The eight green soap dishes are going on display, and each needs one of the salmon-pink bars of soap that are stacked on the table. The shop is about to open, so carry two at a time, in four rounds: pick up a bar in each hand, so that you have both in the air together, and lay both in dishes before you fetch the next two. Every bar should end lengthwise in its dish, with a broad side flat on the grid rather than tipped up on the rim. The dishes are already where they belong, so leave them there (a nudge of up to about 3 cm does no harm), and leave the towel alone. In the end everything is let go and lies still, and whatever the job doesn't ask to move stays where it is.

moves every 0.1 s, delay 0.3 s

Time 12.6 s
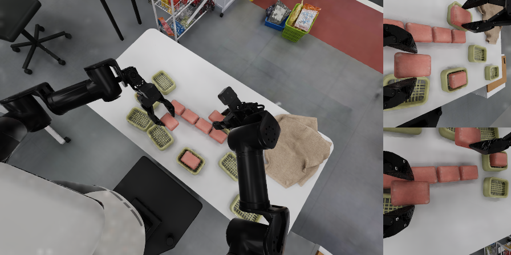C573 R533689319467589532569500572054e536622216 L473689312549572451430500429053e367633303

R517503500500503500490 L489504489
R506500501 L496501496
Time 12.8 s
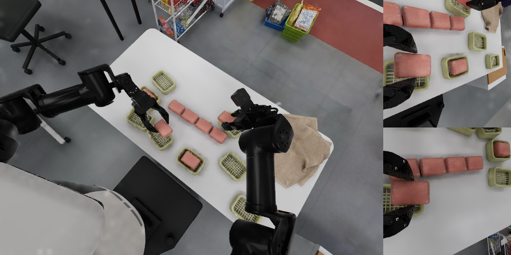C573 R543690318468588534573500568054e537621216 L467690305546572448426500433053e361632301

R502499501 L499499499
R500498502 L501497501
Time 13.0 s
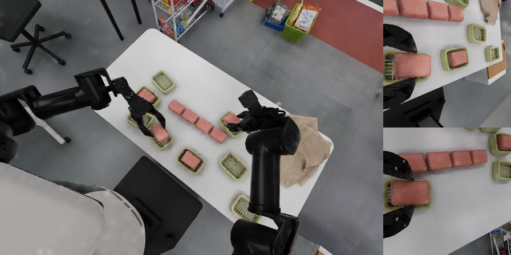C573 R548691317469589535575500566054e537620216 L464691301545572447424500435053e357631299

R500498502 L501497501
R499497502 L500498501
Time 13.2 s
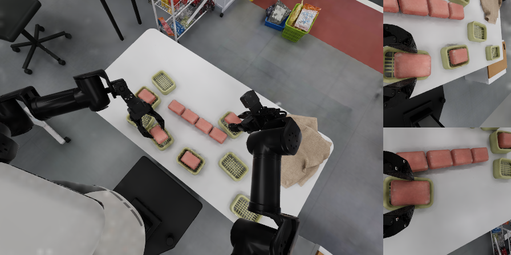C573 R549691317469589535576500565054e537620216 L463691300545572447424500435053e356631299

R499497502 L500498502
R500498501
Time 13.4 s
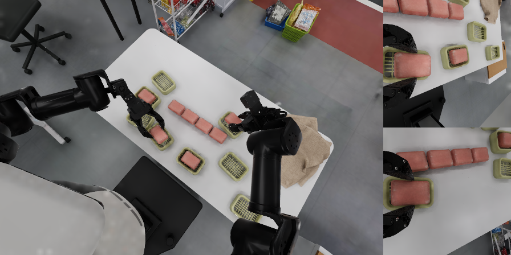C573 R549692317470589535576500565054e537620216 L463691300545572447424500435053e356631299

hold
hold
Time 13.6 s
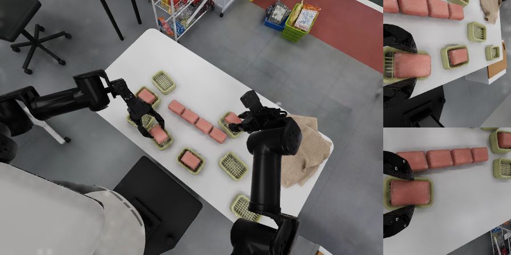C573 R549691317469589535576500565054e537620217 L463691301545572447424500435053e356631299

hold
hold
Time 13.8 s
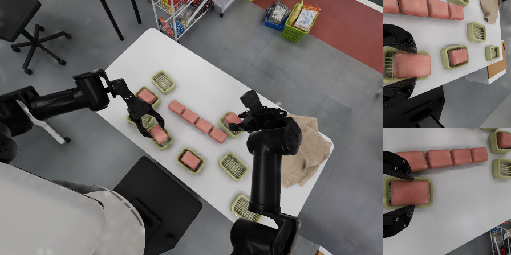C573 R549691317469588535576500565054e537620217 L463691301545572447424500435053e356631299

R500505500 L499505501500501500490
R501511499 L498511501
R501517498 L498517500
R500521498 L499520499
R500519498 L499519499
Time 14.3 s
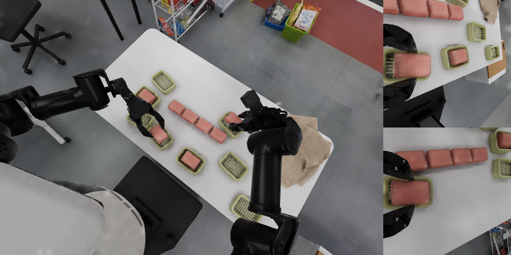C573 R549692317469588535575500566054e537620217 L463692301545572447423501436053e357631299

R499516498 L499515498
R500511498 L500510498
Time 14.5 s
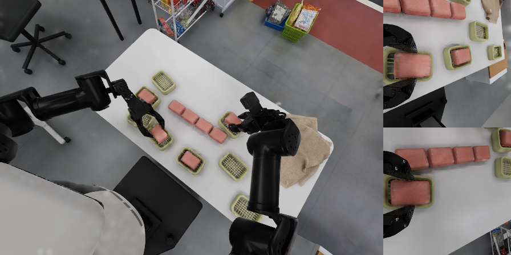C573 R550695317469588536576500565054e536621217 L463695302545572447423501436053e357632298

R499508499 L500507498
R499505499500500499514 L500504498500501501514
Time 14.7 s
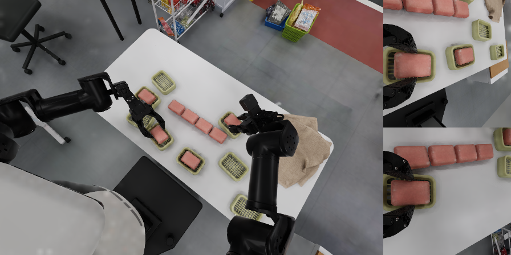C573 R550698317469588536576500565054e535621218 L462698302545572447423501436053e358633298

R499503499500500499513 L500503499500501501514
R500503498499500500511 L501501499500500500511
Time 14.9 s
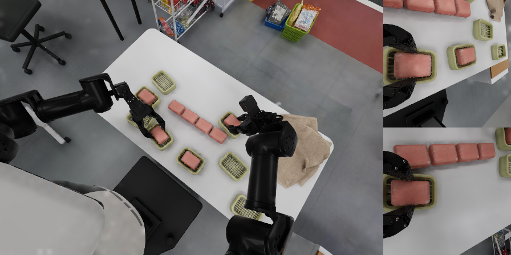C573 R550700317469588536576500565054e535622218 L462699302545572447423501436053e358633298

R501503498499500500505 L500502499500500500505
R500502499 L499502498
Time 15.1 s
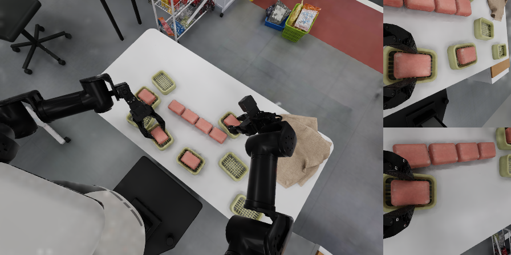C573 R549700317469588536576500565058e535622218 L462700302544572447423500436058e359633298

R499502499 L499502499
R499502499 L500502499
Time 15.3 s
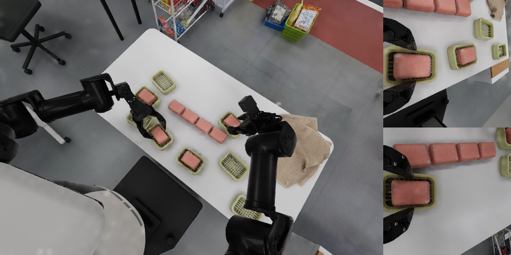C573 R550700317469588536576500565065e535622218 L463700302544572447423500436065e359633298

hold
hold
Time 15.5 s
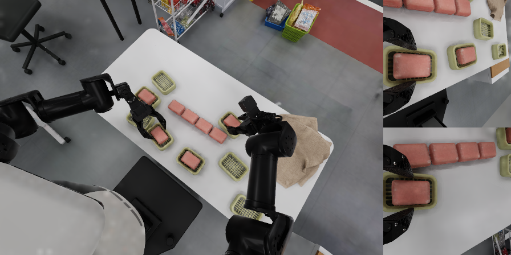C573 R550700317469588536576500565066e535622218 L462700302544572446423500437066e359634298

hold
hold
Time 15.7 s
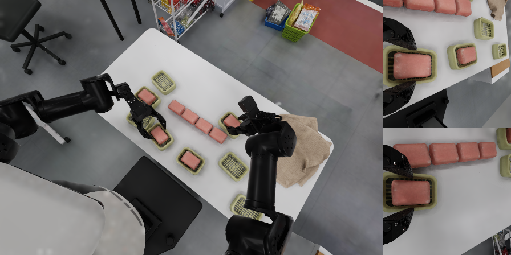C573 R550700317469588536576500565066e535622218 L462700301544572446423500437066e359634297

R500493499 L500492500
R500486500 L500483500
R488478501502498502513 L515476511500497500514
R476472501504496504513 L529474521500494500514
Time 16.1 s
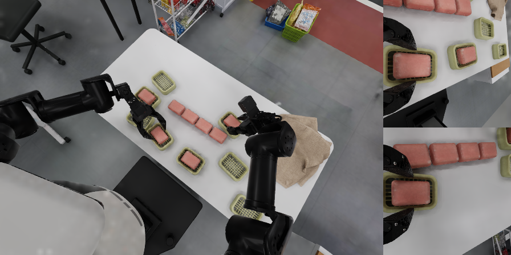C573 R549700317469588535575500566066e535622218 L462700301544572446423500436066e359633298

R462480500506493506510 L544479529500492499510
R454490499508492508500 L550489533501491499500
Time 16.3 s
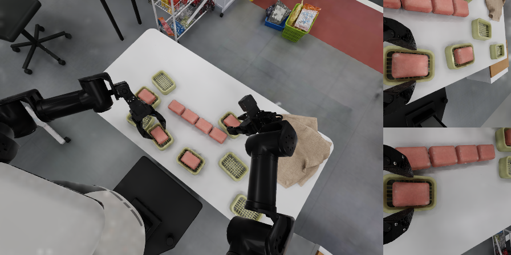C573 R548697316469588535575500566067e536622217 L463697302544572447423499436067e359633298

R450499498508491509500 L553497533500491499500
R452502498507492508500 L552500533500491499500
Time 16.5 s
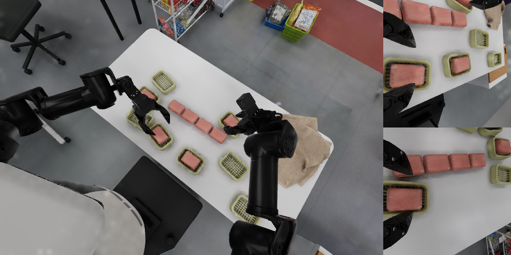C573 R542692317465586537572501569076e537623214 L470692307547572449427499432077e364634300

R458504499506493507500 L545503529500492500500
R464506499506494507500 L538504524499493500500
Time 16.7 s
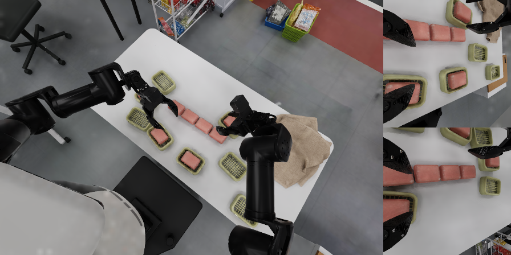C573 R532691317457582539568501574078e536626211 L480691314550572453432500427079e373637302

R477506500504497504500 L526505516499495500500
R488506500502498502500 L515505510
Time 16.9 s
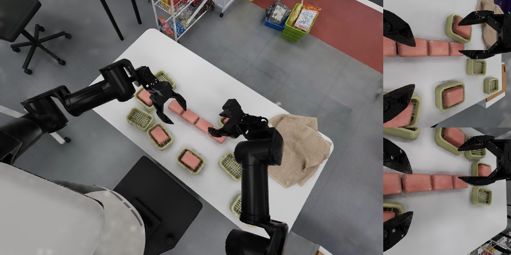C573 R523691316450577540563501578078e535629208 L490691320554572456436500423079e382638304

R495501501 L506503505
L502500502
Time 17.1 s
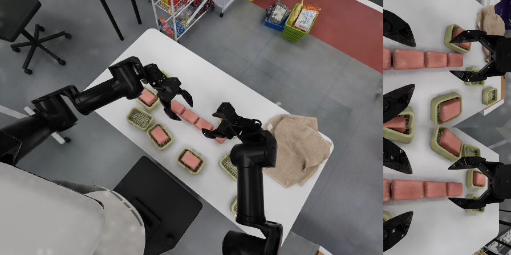C573 R516693316446574540560500580078e533631207 L497692325556572458440500420079e389638305

hold
hold
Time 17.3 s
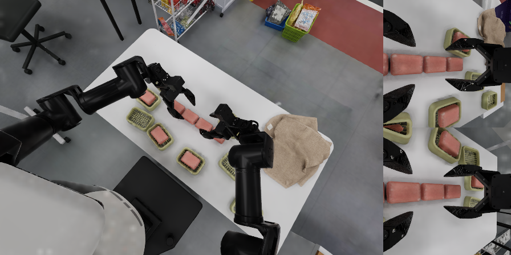C573 R514693316444573541559500581078e533632207 L499693326556572458441500419079e392638305

hold
R500506500 L500506500501499500500
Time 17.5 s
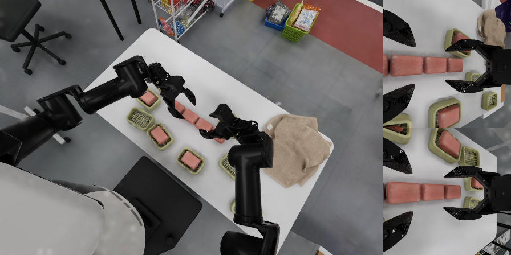C573 R514694316444572541558500581078e532632207 L499693326556572459441500419079e393638305

R501512499 L499512500
R500519499 L498519497
R500522500 L498523499
R500520499 L498521499
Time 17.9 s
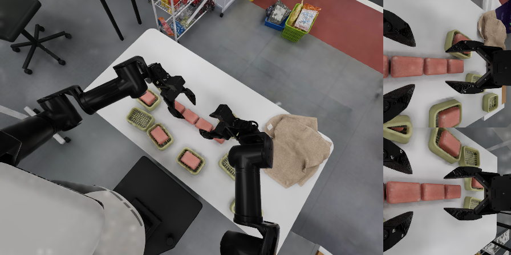C573 R514695316444572541558500581078e532632207 L500695327556572460441501419079e393638305

R501516499 L499517499
R501510500 L499511499
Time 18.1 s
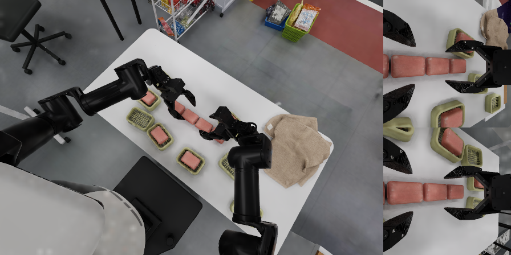C573 R514699316444572541558500581078e531633208 L499698327557572460441501419079e393639304

R500507500 L499507499
R500503501500500500460 L499503499499499500460
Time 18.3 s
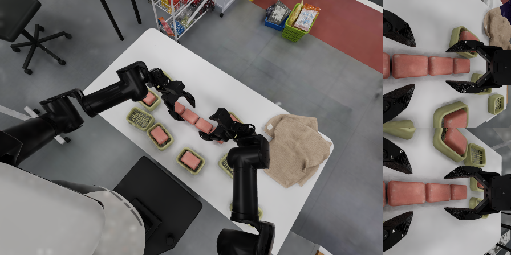C573 R514702316444572541558500581078e530634208 L499702327556572460441501419079e394639303

R500502501500500500460 L500502499499499500460
R500501501500500500467 L500501500500499500467
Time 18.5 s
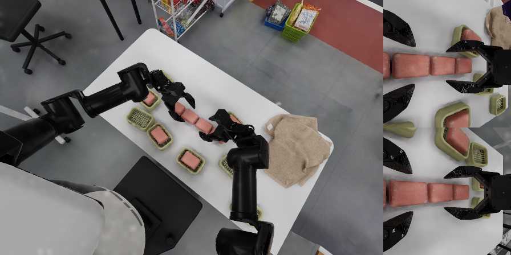C573 R514704316444572541559500581078e530634209 L499704327556572460442500419079e394639303

R501500501500500500485 L500500500500500500485
R501500500500500500485 L500500500500500500486
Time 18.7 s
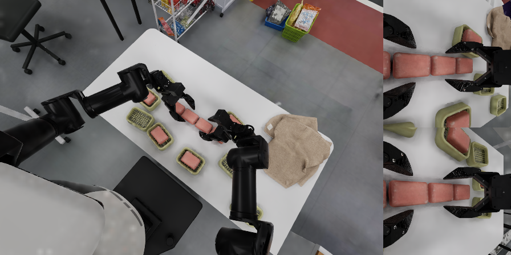C573 R514705316444572541559500581062e529634209 L499705326556572460442500419063e394640303

R501500500500500500485 L500500500500500500486
R500491500 L500492500
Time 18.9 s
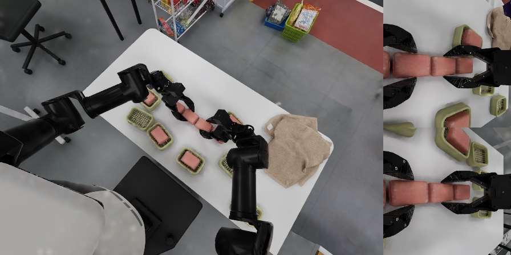C573 R514705316444572541559500581054e529634209 L499705326557572460442500418053e394640303

R500482500 L500485500
R500461501 L496469501
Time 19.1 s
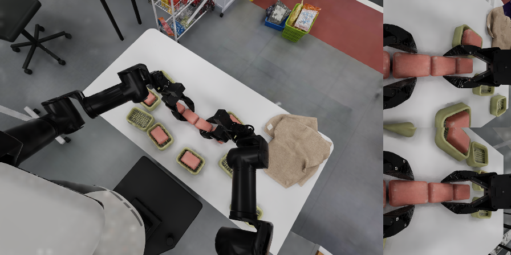C573 R514705316444572541559500581054e529634209 L499705326557572460442500418053e394640303

R501445501 L492458501
R509436493502501500490 L477458501501499499490
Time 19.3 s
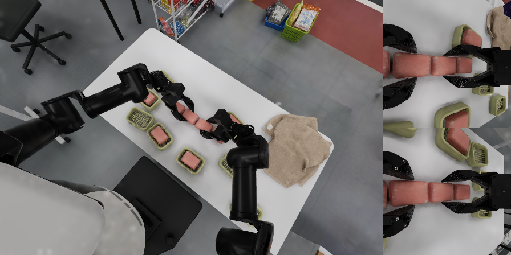C573 R514703315444573540559501581054e530634209 L499703326556572460442500418053e393640303

R514437483 L463465499
R524450468502503499490 L451477499500498500490
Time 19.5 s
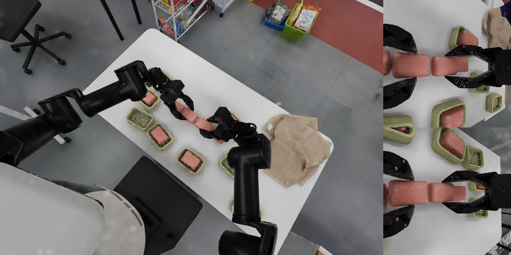C573 R514696315444573539559502581054e532632206 L498697326556572460442499418053e391639303

R529460460502504499490 L449482499500497500490
R534478451500505500490 L446490499
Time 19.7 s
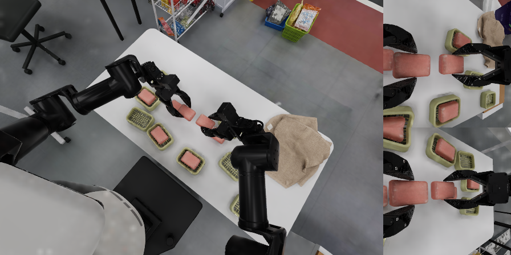C573 R516683312444572540560502580054e536630202 L493689326557572460443500418053e385638304

R535487449500505500490 L446493499501498500490
R536501447500505500490 L445498499501497500490
